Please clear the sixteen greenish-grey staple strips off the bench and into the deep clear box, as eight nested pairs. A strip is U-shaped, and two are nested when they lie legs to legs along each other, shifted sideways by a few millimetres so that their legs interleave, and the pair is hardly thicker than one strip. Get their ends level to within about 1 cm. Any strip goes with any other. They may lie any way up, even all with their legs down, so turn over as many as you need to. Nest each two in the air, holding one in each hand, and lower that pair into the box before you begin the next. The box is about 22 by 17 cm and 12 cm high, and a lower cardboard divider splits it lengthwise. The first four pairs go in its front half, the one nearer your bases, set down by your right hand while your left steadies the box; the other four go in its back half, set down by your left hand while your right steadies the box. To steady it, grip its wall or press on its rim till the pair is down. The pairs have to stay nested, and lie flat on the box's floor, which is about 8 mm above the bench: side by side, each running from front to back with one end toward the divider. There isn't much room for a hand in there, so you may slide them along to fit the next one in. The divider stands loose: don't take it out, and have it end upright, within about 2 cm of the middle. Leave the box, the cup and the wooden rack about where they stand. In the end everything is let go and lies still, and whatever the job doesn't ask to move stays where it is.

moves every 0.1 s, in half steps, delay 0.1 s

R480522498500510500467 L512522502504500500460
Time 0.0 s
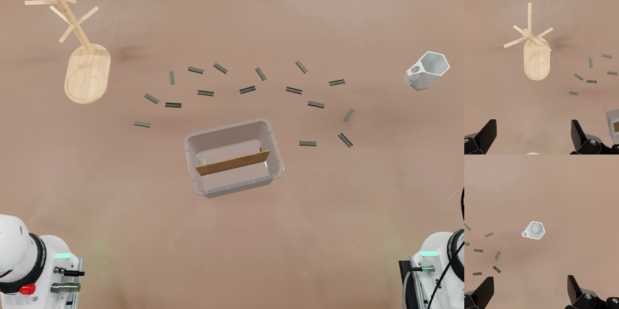C570 R648632407500600496599499487088e640593295 L392634400496600498600504499089e377591287

R460546497500520500467 L524544502510498502460
R442566495502528498469 L536566504514498502460
R428574489502532498484 L544576497518496502475
R426574481502532498500 L544576487518496504490
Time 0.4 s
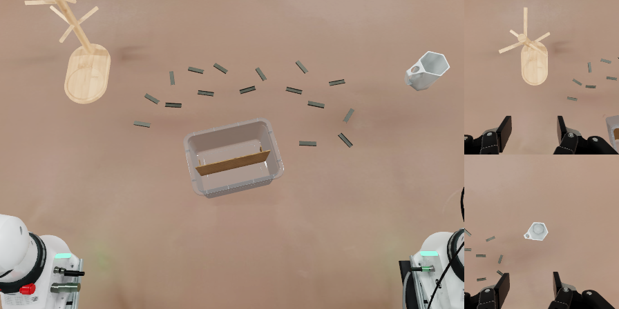C570 R644638408500600495598499479056e639593295 L395640403496600501600504499054e378591286

R428570473504534498500 L540570479520494504500
R432566471504534498500 L536566477522494504500
R434566471504536500500 L532566480522494504500
R436566471504536500500 L530566480522494506500
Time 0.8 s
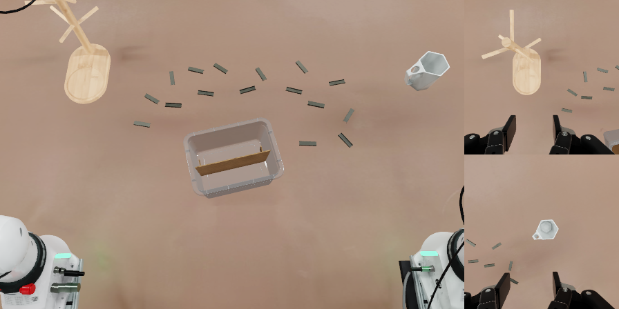C570 R633650408501600495593498464055e637592293 L403652403497600509600503501049e379590281

R434566473506536500500 L530568482522496506500
R432566473506534500500 L530568486522496508500
R432566473504534500500 L530566488522496508500
R432566473504534500500 L530564488522496506500
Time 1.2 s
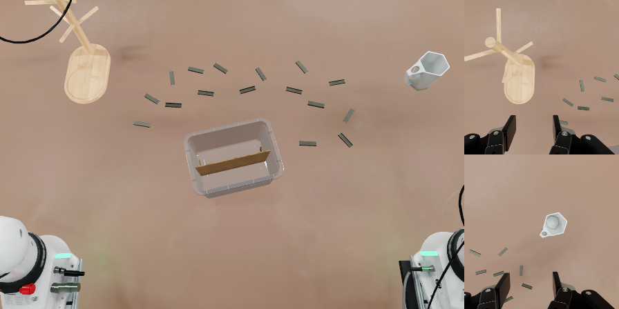C570 R623662407501600495586497449055e636591290 L409663403496598517600504503049e380590276

R432564475504536500500 L530562488522496506500
R432564477506536502500 L528560490522494506500
R434564479504536502500 L528560490522494506500
R434564479504536502500 L530560490524496506500
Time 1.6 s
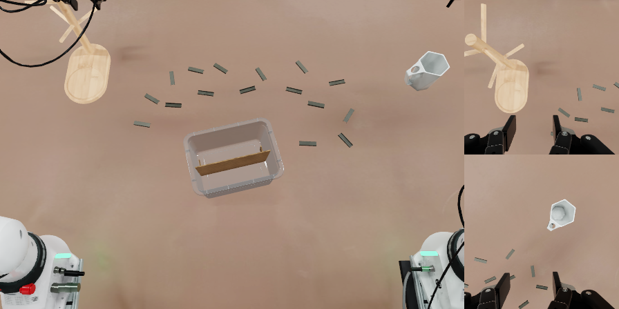C570 R613673405501600496576496435055e634591290 L416674404494597525600504505049e381590275

R434564481504536502500 L532560492524496504500
R432566485504536502500 L534560492522496504500
R430570489504536502500 L536562494522496504500
R430572491502534500500 L538562499520496504500
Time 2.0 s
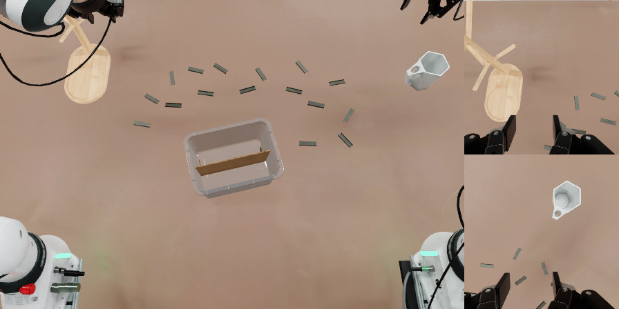C570 R604683403501600497564497423055e633591290 L421684403492594534600505508049e382590275

R430574495502534500500 L540566505520498502500
R432576497502534500500 L540570509520498500500
R434576499502534500500 L540572511520498500500
R436576499502534498500 L540574511520498500500
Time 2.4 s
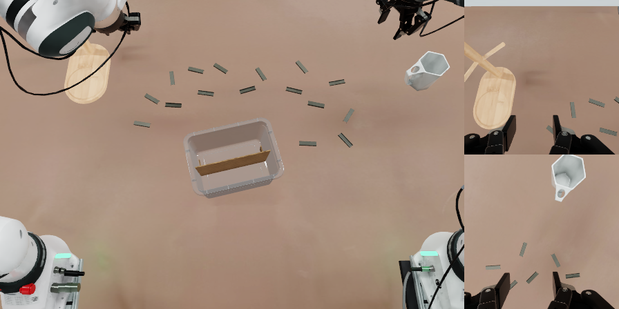C570 R593694401500600497550498413055e631592293 L427694403490590543599506510049e383590278

R436576501502534498500 L542572511518498498500
R438574501502534496500 L544572511518498498500
R438576503504534496500 L544570513518498496500
R438576503504534496500 L544570513518498496500
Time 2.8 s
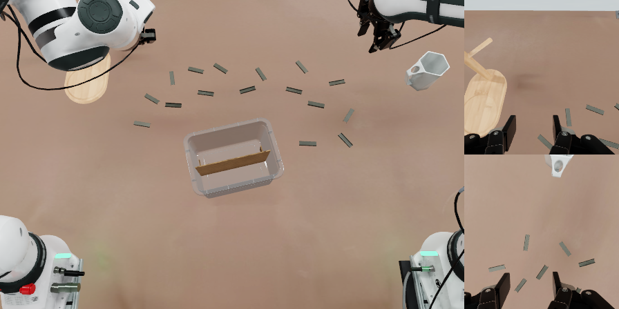C570 R583705400499600497534498406055e629594299 L433705403488585551599507512049e384592286

R436576503504534496500 L548570515516498496500
R436576501502532496500 L550570517516500496500
R436574501502532498500 L552570519518500496500
R434574503504532498500 L552570519518498498500
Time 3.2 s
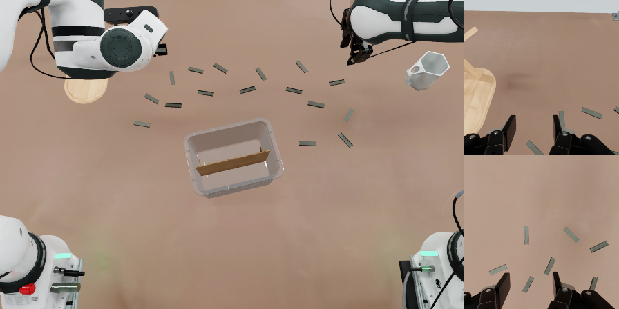C570 R574717399500600497518498402055e626597305 L438716403489581558599505513049e384594295

R434574507504534498500 L548572519518496500500
R432574509504534498500 L544572521518496500500
R432574511504534498500 L542572523520498500500
R436576515504534498500 L536576522520498500500
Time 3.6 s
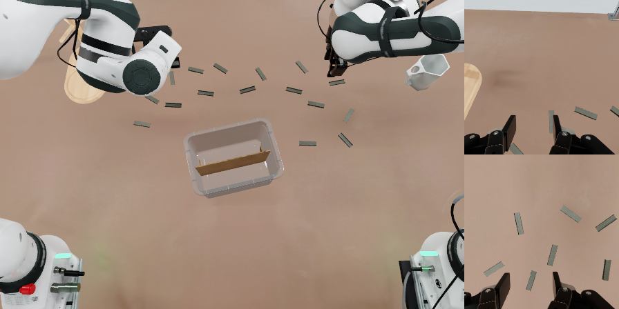C570 R564728397499600498501498400055e622602311 L444728403488576564599503514049e387599305

R442580517504534498500 L534576522520498500500
R448578517504530496500 L530572520520498498500
R462560519504524496500 L526554520516498498500
R474552520504518498500 L520544518514498498500
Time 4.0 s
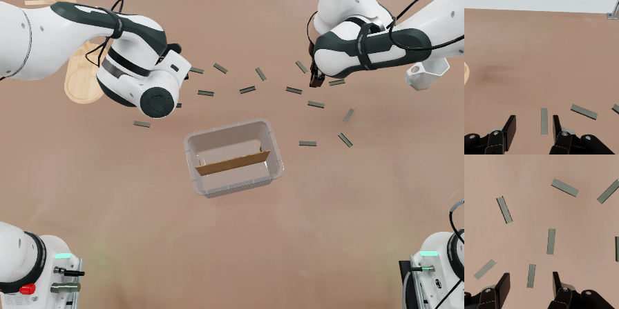C570 R556739396499600498485498401055e616607318 L448740404487571570599502516049e391605314

R484544520504516498500 L514534518512500500500
R490540520504514498500 L512528518512500500500
R492536518504512496500 L510524516510500500500
R492532518504510498500 L512520516510500498500
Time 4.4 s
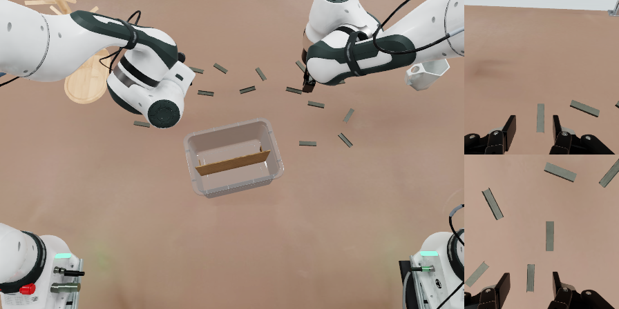C570 R553746396499600498478497403055e613611321 L449746404487568572599502517049e393610319

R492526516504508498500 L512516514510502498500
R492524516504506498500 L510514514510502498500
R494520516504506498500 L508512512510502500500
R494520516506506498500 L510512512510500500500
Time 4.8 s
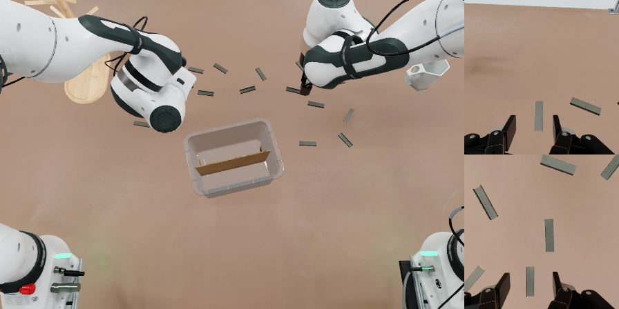C570 R552751396499600497475497403055e612613323 L449750405487567573599501517049e394612322

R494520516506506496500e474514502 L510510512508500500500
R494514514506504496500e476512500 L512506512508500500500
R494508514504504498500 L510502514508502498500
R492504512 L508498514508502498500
